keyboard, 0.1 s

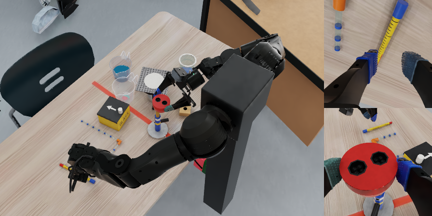R 6 1004 706, -80 34 -50, -53 0 85, 62. L -273 1145 506, -21 96 16, -23 11 -97, 29. Camera 1206, 1 83 56, 100 -1 0

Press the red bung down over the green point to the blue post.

R> f3 x40
